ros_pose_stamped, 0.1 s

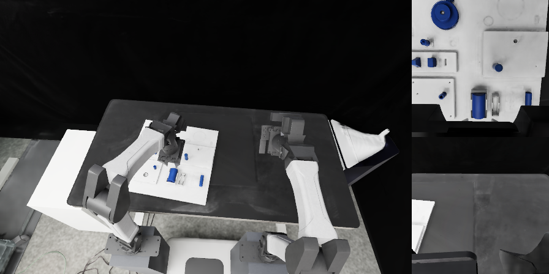R 332 -250 207, 72 1 -69, 1 -100 0, 72. L 286 133 107, 22 -4 -97, -13 -99 1, 37. Camera -118 -5 913, 56 1 -83, 5 -100 3
right_pose: {position: {x: 0.3318, y: -0.2505, z: 0.2066}, orientation: {x: -0.920, y: -0.001, z: -0.392, w: 0.003}}
right_gripper: {position: 0.0720}
left_pose: {position: {x: 0.2856, y: 0.1330, z: 0.1069}, orientation: {x: 0.992, y: -0.063, z: 0.113, w: 0.012}}
left_gripper: {position: 0.0371}

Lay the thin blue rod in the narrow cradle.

right_pose: {position: {x: 0.3318, y: -0.2504, z: 0.2065}, orientation: {x: -0.920, y: -0.001, z: -0.391, w: 0.004}}
left_pose: {position: {x: 0.2640, y: 0.0963, z: 0.1128}, orientation: {x: 0.994, y: -0.057, z: 0.090, w: 0.006}}
left_gripper: {position: 0.0346}
